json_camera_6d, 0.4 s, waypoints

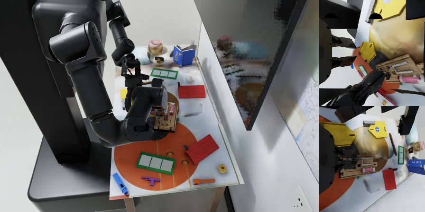R 1 42 1314, 8 27 96, 99 12 -12, 8. L -148 23 1284, -9 99 8, 74 12 -66, 32. Camera 1032, 0 -70 -71
{"right": {"position": [0.001, 0.042, 1.314], "rotation": [0.147, -0.955, 0.259, 0.986, 0.121, -0.117], "gripper": 0.008}, "left": {"position": [-0.148, 0.023, 1.284], "rotation": [0.669, 0.002, 0.744, 0.738, 0.123, -0.664], "gripper": 0.032}}

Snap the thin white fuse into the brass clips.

{"right": {"position": [0.001, 0.040, 1.315], "rotation": [0.140, -0.957, 0.256, 0.987, 0.114, -0.114], "gripper": 0.000}, "left": {"position": [-0.148, 0.023, 1.283], "rotation": [0.669, 0.003, 0.744, 0.738, 0.124, -0.664], "gripper": 0.032}}
